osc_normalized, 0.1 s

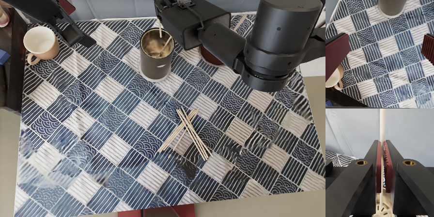R 611 5 323, 80 30 -52, 35 -94 1, 3. L 522 180 333, 17 -30 -94, -89 -47 -1, 84. Camera 216 67 770, 25 -10 -96, -9 -99 8

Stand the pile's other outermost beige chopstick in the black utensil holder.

[0.012, 0.003, -0.175, 0.006, -0.006, -0.017, 1.00, 0.000, 0.000, 0.000, 0.000, 0.000, 0.000, -1.00]
